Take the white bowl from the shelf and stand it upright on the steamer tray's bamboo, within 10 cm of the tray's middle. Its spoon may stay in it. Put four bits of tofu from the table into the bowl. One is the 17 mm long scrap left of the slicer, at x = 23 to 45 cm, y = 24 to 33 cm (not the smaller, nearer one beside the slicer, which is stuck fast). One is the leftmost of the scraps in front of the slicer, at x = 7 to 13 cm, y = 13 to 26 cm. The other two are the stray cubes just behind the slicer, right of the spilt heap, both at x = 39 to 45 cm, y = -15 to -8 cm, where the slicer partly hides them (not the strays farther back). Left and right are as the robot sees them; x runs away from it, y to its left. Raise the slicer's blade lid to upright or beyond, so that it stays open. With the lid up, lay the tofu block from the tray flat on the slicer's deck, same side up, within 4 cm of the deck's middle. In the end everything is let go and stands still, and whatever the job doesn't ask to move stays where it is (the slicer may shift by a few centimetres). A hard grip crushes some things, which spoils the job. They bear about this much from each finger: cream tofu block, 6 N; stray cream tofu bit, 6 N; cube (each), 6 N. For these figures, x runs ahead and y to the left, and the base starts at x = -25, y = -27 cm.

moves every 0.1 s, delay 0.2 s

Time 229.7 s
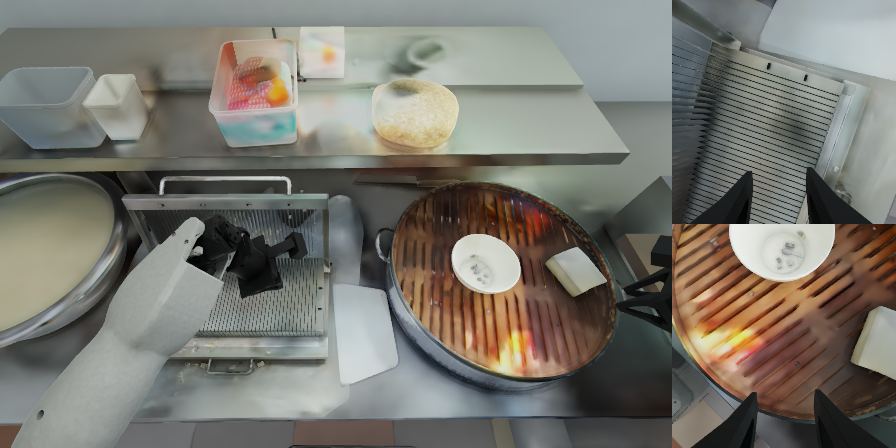C556 R627638306467587537573499569027e676529203 L473658322532594513530503405033e405634222 E500555

R507519509502503495500 L473501497
R507520508501503495500 L476502494499498499500e486491488
R514523511502505492500 L472502493e484489486
R518527515503506490500 L461500494499497500500
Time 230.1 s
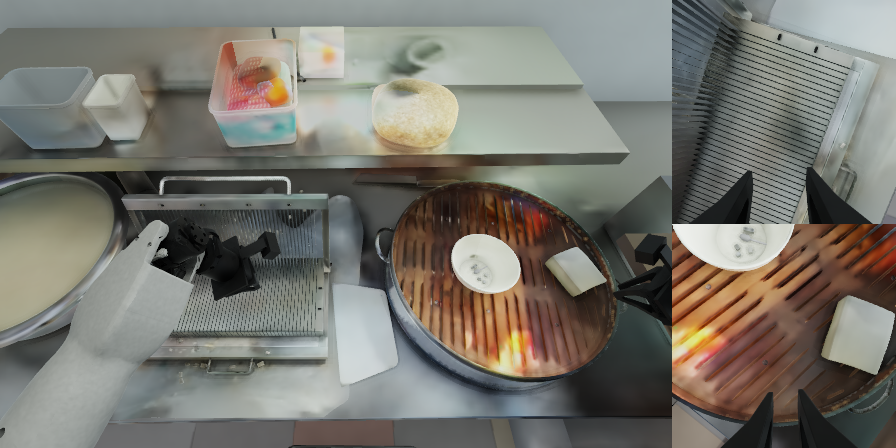C556 R632645311478588543576488563015e677536206 L462657321534593515533503406033e400632217 E500555

R507520508501503495500 L471501498500497501500
R506519506501504495500 L477502495499498500500
R511520508502505492500 L473502494499499499500
R513524510502506490500 L462501495499497499500e483486485
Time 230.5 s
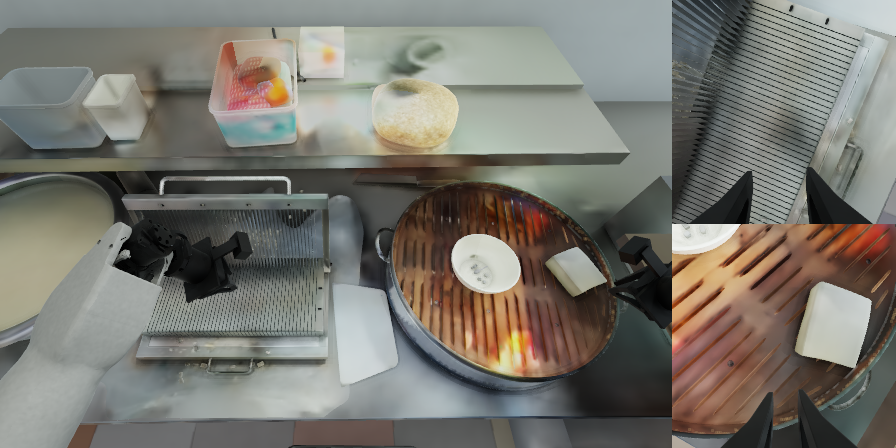C556 R638652316490588547579478558015e677542208 L450656321533593516536503407033e396629212 E500555

R505519505501503494500 L472501497e484487491
R502516503501503495500 L474501495499499500500
R507515505502505492500 L470500496500498499500
R508518506503506490500 L464501495499497499500
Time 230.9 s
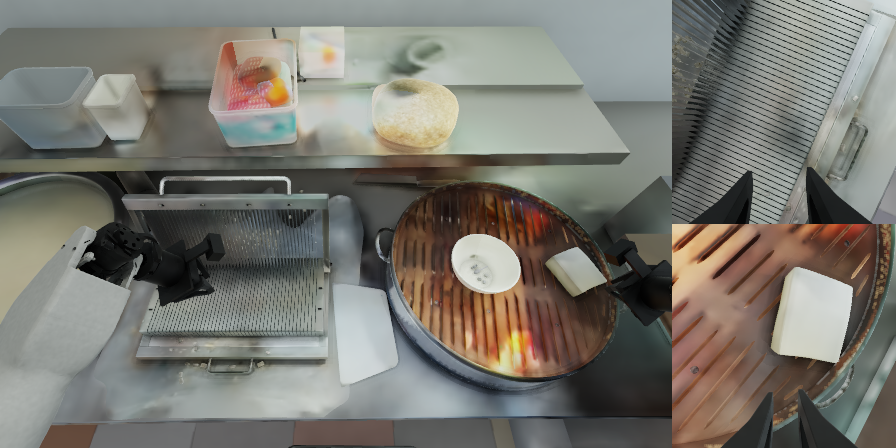C556 R642658320503586550579467551015e677550211 L438656320534593517539502408033e391625208 E500555

R500517502501503495500 L475503495e488488492
R498516499501503496500 L476502496499498500500e487486492
R504513502502505492500 L468499496499498500500
R505515502502506490500 L461500496499497499500
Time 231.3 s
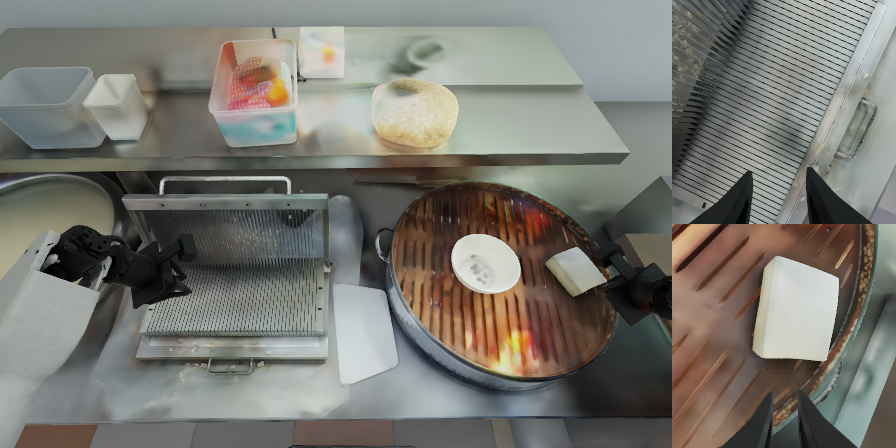C556 R645663322517583553578456544015e677558214 L427656318535592517541502409033e388622203 E500555

R497514499501504496500 L474502496
R497515499501504496500 L477502495499498499500e491489492
R503513501502505492500 L472501495499498499500e488486492
R503515502502506491500 L461500495499497500500
